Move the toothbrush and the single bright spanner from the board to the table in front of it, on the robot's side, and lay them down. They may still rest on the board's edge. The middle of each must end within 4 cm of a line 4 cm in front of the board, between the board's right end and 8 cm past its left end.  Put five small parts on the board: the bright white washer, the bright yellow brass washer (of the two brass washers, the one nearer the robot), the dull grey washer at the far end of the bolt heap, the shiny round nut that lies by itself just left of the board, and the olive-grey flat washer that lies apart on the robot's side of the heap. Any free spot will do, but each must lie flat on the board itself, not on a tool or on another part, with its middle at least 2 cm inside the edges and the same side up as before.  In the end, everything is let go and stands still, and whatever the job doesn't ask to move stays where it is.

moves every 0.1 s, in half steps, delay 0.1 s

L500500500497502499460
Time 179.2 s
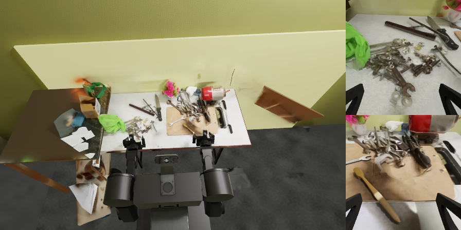C555 R546794417498535594600500502099e559793297 L429795412495537593600498506099e423793292

R497504499 L499498498497504499460
R497504499 L502496503491512501460
L503498505484520501465
L517488522478530507481
L536488534472538509494
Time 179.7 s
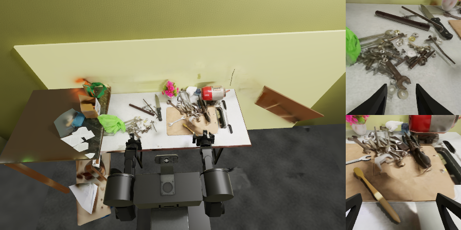C555 R546794417498535594600500502099e559793297 L431798412507551586600498492029e418791299

L571486554470548513500
L587498563463552520500
L614502576460556524500
L626502587464558529500
L640508593468554531500
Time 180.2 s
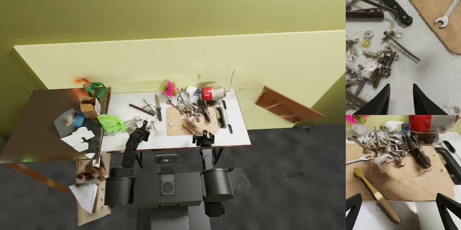C555 R546794417498535594600500502099e559793297 L455796427530578555584506447030e414783330

L651512595469550530500
L653516584474544526500
L638518579480534525500
L607522564486522519500
L591522551487514513500e578406585
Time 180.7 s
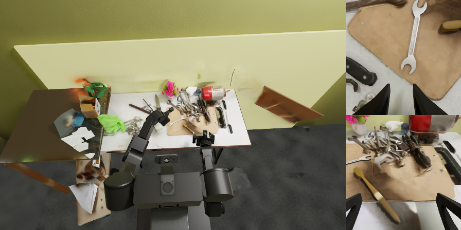C555 R546794417498535594600500502099e559793297 L489796448527591533559511420030e429763366

L558522534491506508500e554428558
L534522523493502507500
L515528509495500503500
L506532501
L502528499
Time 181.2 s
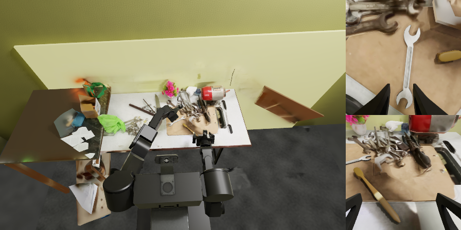C555 R546794417498535594600500502099e559793297 L498801453525593528557510418030e440751377

L502526499
L506518498
L506514498
L507506500
L504500499
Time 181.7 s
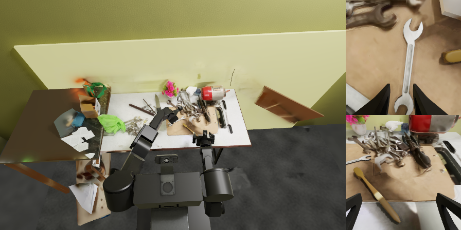C555 R546794417498535594600500502099e559793297 L498806453524593528557510418030e440751377

L507496500
L508494502
L508494502e500490507
L508494502
L504494502
hold
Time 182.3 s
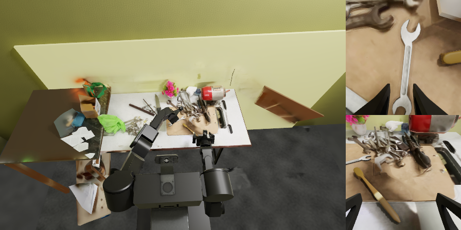C555 R546794417498535594600500502099e559793297 L499805453524593528556510418030e441750378

hold
hold
L501512497
L502524496
L501532494
L502532492
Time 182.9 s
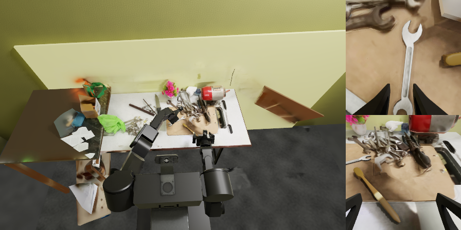C555 R546794417498535594600500502099e559793297 L499808453525593529556510418030e441750378

L503526491
L503522493
L503524493
L503524493
L503514493
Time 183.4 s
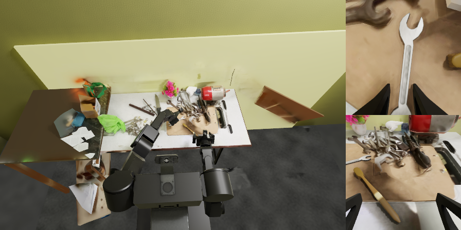C555 R546794417498535594600500502099e559793297 L499811453525592529556510418030e442750378

L500514493
L500512493
L500512493
L500514493
L500512493
L500510493
L500510493
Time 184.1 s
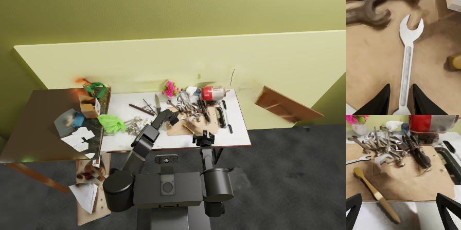C555 R546794417498535594600500502099e559793297 L499811453525593529556511418030e443749378

L500510493
L500510493
L501510494
L501510494
L500510493
L500510493
L500510493
L500510493
L500506493
L500504493
L501502494498500501494
L501504494500500500494
L502502496499500498488
L501502494499500498488
L502502496499500498489
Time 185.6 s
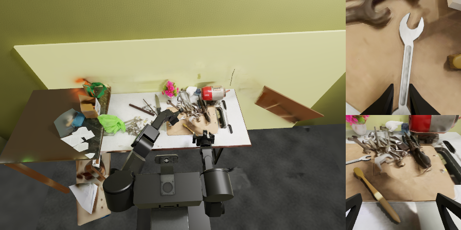C555 R546794417498535594600500502099e559793297 L499811453524593528556511418014e443749378

L501502497499500498492
L498504497499500498495
L499502498500500500494
L501504497500500500495
L501504497500500500495
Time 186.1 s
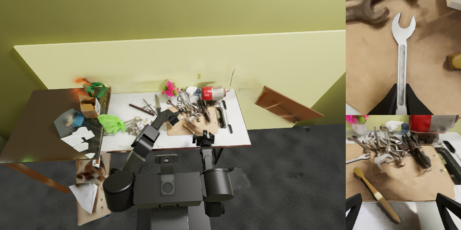C555 R546794417498535594600500502099e559793297 L499811453524593528556511418011e443750378

L499494498500500500504
L501484497
L502466499
L500446507
L491436504505504497500
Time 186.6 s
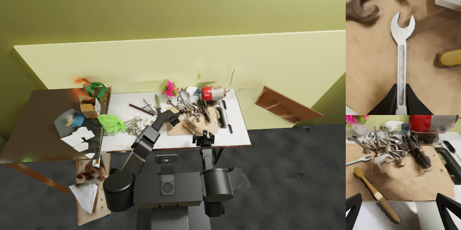C555 R546794417498535594600500502099e559793297 L500808450523594525555509417011e440753375

L487436492507510496500
L476456456504522495500
L463474426502530496500e415540462
L452482405504538495500e399542452
L441482393507548500500
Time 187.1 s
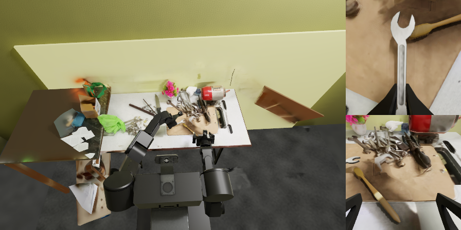C555 R546794417498535594600500502099e559793297 L494804434530594517537505407011e428760369

L454480394506546498500
L464480402504544499500
L476488434504534499500e439486487
L480498463506522501500e451474501
L484510487504512502500
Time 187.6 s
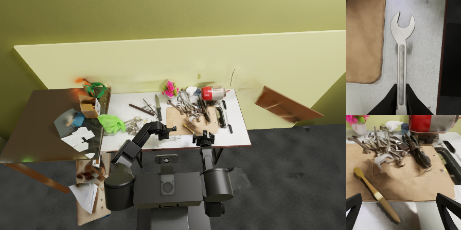C555 R546794417498535594600500502099e559793297 L485806410535593504505502400011e411764360

L494506509506506501500
L500510514
L499516513
L496514512e497488509
L499510510e497488509
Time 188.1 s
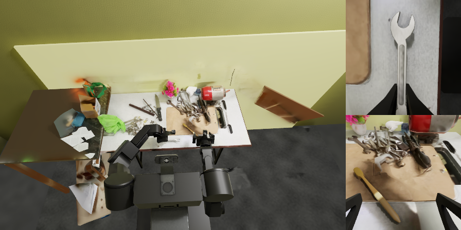C555 R546794417498535594600501502099e559793297 L484810411536593505503504400011e409764360

L497506509
L497500517
L495500515
L494502513
L495498515
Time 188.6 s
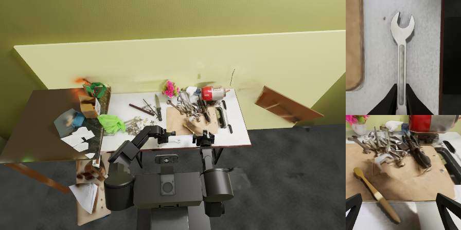C555 R546794417498535594600501502099e559793297 L485812410536593505503504400011e409763360

L494498513
L494498513
L494498513
L494498513
L493498512
L493498512
L496498508
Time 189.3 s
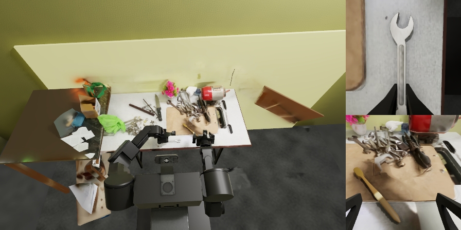C555 R546794417498535594600501502099e559793297 L484813411536593505503505400011e409763361

L497498507
hold
hold
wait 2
R500500500497498499460 L500498500502500499516
R500500500496498501460 L500498500502500499516
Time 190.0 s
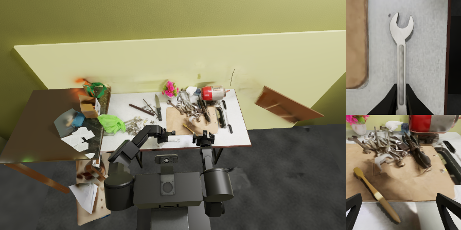C555 R546794417498536593600501502085e560793298 L484813412535594506503505400015e409763361

R498498501488492500460 L503488498501500497512
R498496501480486499466 L505480497
R507484507473480491482 L504462499501500497535
R510468515468474492494 L507444500501502497535
R510456522462466486500 L503428505503500498522
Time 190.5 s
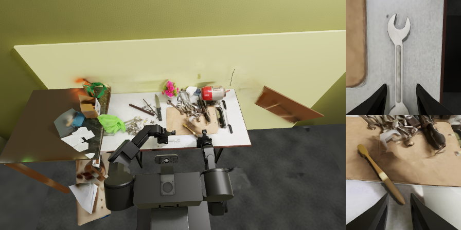C555 R544800414485560579599504516029e567790304 L484809411534594503503502400056e408761362

R509462521455462482500 L499424510506498498500
R506468524453460476500 L488430510505492497500e465460516
R506482524448460472500 L480436513503486498500e458454516
R500488526449460469500 L453456519504478507500
R499490532454462466500e633336666 L450472518501468504500
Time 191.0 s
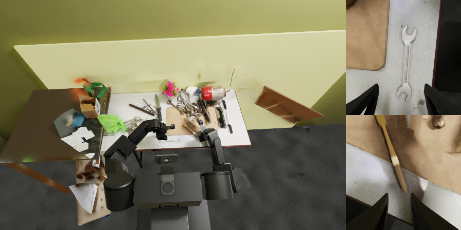C555 R540797415475591534587506549029e583777330 L480795415532594509516504401059e402755364

R506494532460464457500 L438486519498454504500
R514500532465468454500 L424494523498444504500e451482480
R495500537474476464500 L409502526494436506500e446476480
R486498540482482473500e475398605 L397502529492436510500
R481500536487492484500e467434574 L412488537493436504500
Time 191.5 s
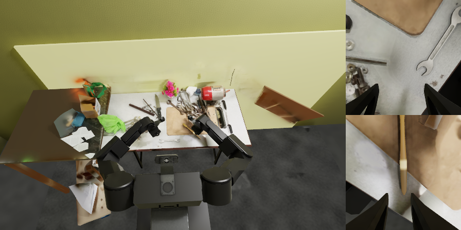C555 R538798420495600502573502568029e595748361 L460795423517597517563502423059e394752361

R474496544497494488500 L414490537494434502500
R460492538 L415500532492438503500e476474499
R463492534 L415508527489442502500e474466505
R471488533e473458539 L424504523493458507500
R479486533e479448540 L447494525497466502500
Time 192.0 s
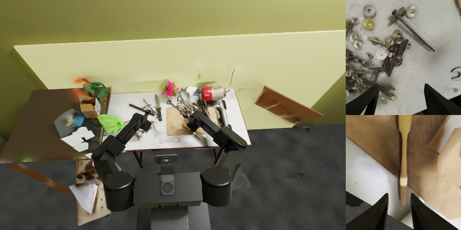C555 R531801426497600498572503569029e588741371 L442794431506598517593501463059e390748361

R493486529506498494500 L468498514497478499500e489474509
R490494521 L477498513499486498500e486466512
R488508510e484474520 L481500508
R487514509e485472522 L485508503
R500510512501498494500 L493514497
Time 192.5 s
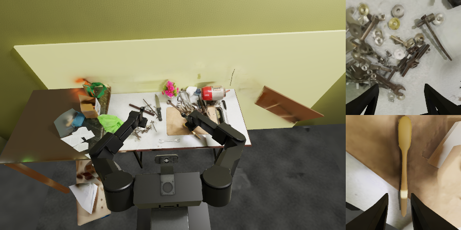C555 R530804428500600499571501570029e585736375 L437793433504598517597501474059e388743363

R497508514 L497512495e490476507
R492504513 L497510495e489468509
R490504507e488478515 L486498500502500506500
R492500503e490478514 L491492504
R499488510502496496500 L498496501
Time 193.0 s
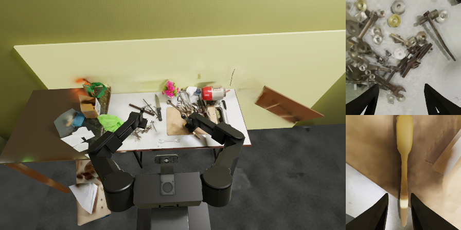C555 R530809427500600498572502570029e584734377 L437795433504599516597501474059e388740364

R498478518
R498478518
R498480516
R498478516
R496484512
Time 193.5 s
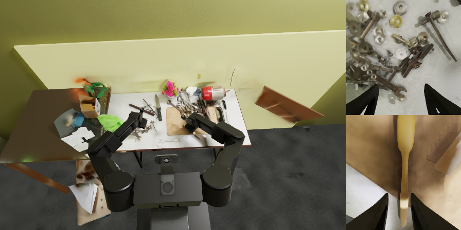C555 R530808429500600500572501570029e583733377 L436795433503599517597501475059e387740364

R496492505
hold
hold
hold
hold
hold
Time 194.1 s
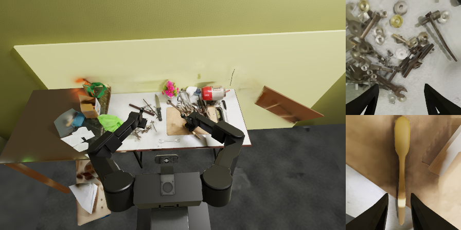C555 R529807430500600500572500570029e583732378 L437795433504599517597501475059e387740364

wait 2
R501512502
R501524504
R503530501
R505534497 Le494476509
R506534491e491500504 Le495470511
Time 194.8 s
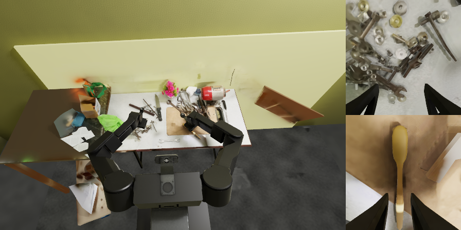C555 R528808432499600502571499570029e582733379 L438796433506599516597498476059e387739364

R507538486e492500505 L491494504502502506500
R508524487495500496494 L498494504
R504506499499502498494
R503504501500502500488
R502504499498502501488
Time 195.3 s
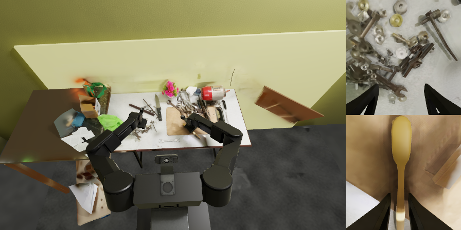C555 R529812431500600501571499570019e581733379 L436795433503599517597501475059e387737365

R502504496498502501489
R503504498497502499493
R503504498499500498494
R502504499500500500495
R501504497500500500495
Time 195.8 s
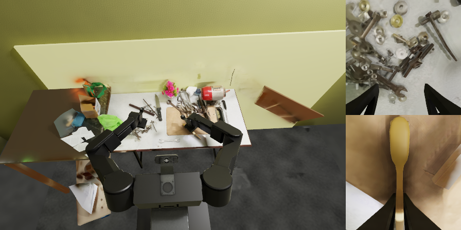C555 R529812431500600501571500570010e580732379 L436795433504599517597501475059e386736365

R502496496500500500504
R502486496
R502468499 Le497482507
R500448500 Le498476508
R501436504 L497498502
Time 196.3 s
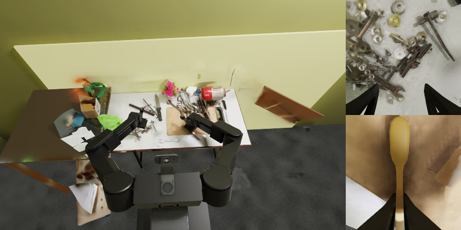C555 R527809430500600499571500571010e581731380 L437795433504599516597500475059e386735365

R509436503e523454502
R516452492501496502500e528456499 L502504499
R522464483503486498500 L503504498
R530486447500470500500 L503504498e500480507
R536496424500454500500 Le498478508
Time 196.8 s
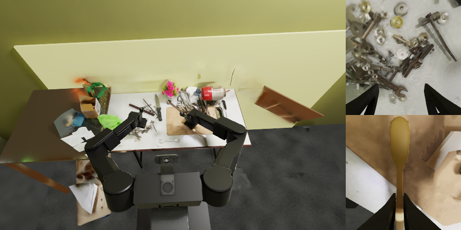C555 R529799426499600500563501577010e586723379 L437796433505599516597499475059e386733366

R542498422502440499500 L494496502
R538498430502432499500e546464475 L495494503
R524500456502436499500e521468491 L498496504
R517500482502440499500 L501496502
R512516497502458499500
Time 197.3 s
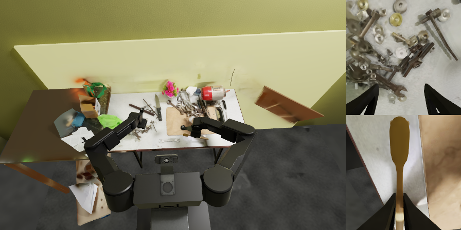C555 R534801411498600499509501600010e593719376 L436795433503599517597501475059e386730367

R515526509503476498500 Le499480506
R506530506502488499500 Le500480507
R498534501 L496500501
R496538493
R501544487 L501504497
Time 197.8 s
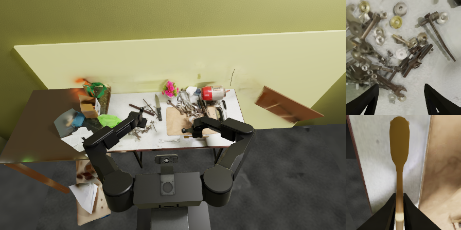C555 R536805415499600503499497600010e592719377 L437795433504598517597501475059e386728368

R501544480 L501504497
R501544473492500498500 L501504497
R499546469492498498500
R500544471493498500500
R499544469493498500500 Le501486504
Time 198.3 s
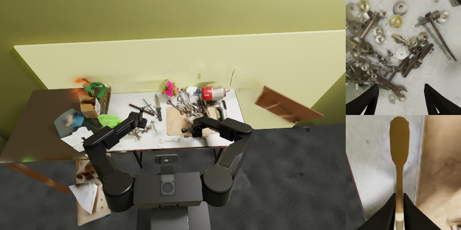C555 R536807416499600504499496600010e590720377 L437795433504599517597501475059e386728368

R502544470492500498500 Le501484504
R501540468492500498500 L498494504
R499536469493500500500 L499496503
R499532469493498500500
R501532468493498500500
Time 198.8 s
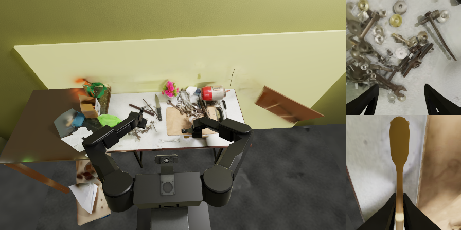C555 R536809416500600504499496600010e590721378 L437795433504599516597500475059e386727368

R501532468493500500500
R501532468493500500500
R499524477493498500500
R501510490
Re504508495
hold
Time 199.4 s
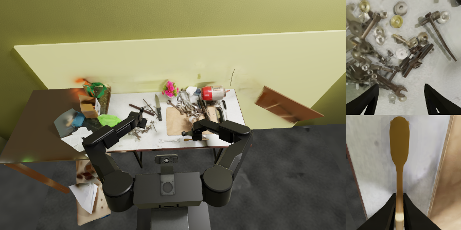C555 R536813413500600500498500600010e590723377 L436795433504598517597501475059e386726369

R498502497
hold
hold
R500502500500500500516 L503500508502502499494
R500502500500500500516 L504502517502504499494
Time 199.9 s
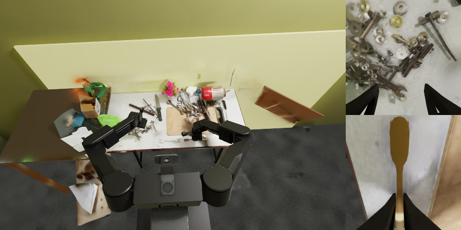C555 R536813412500600500498500600019e590724377 L437795433505598517596500473056e388726370

R499480503500500500512 L506504546504506499488
R499456506 L509506576506508498488
R525430512 L518508603508510497488
R552410521507498503500 L522510617509514499494
R587406538512504500500 L511518612509510499500
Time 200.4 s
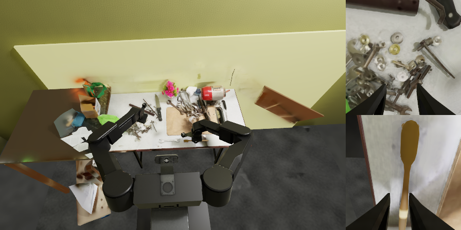C555 R538809408500600495495505600025e592722375 L442795450511597523591499460037e396725375

R595414543513506501500 L502524602507506500500
R565438529508502502500 L490536569503500501500
R544450526509502499500 L486542545502496503500
R523456531510502501500e517480489 L485544514
R515458531510502501500e513482491 L489546495498496504500
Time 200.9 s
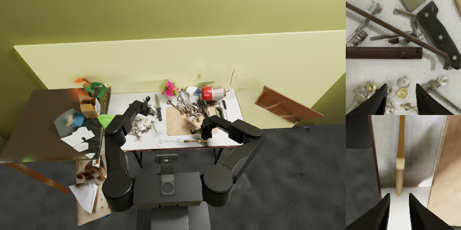C555 R551801410500600496497504600025e601716370 L443800466514595528589500455037e413725383

R513466527510504501500 L497546485
R515476519506502498500 L502554477
R515478516506502498500 L506546480
R517478518506502498500 L508534483
R514478517506502498500 L510524489
